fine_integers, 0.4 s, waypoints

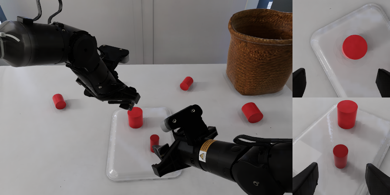R 288 -59 88, 63 51 -59, 62 -79 -1, 58. L 391 70 130, 40 -18 -90, -43 -90 -1, 85. Camera -3 -26 472, 77 4 -64, 3 -100 -2
28774,-5894,8792,-24134,-8259,-12273,5791,39101,7039,12956,29032,-6653,6791,8500

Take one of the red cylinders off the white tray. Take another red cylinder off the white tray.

28792,-5821,8781,-24113,-8333,-12296,5758,40105,4338,10442,28997,-7152,6044,7932
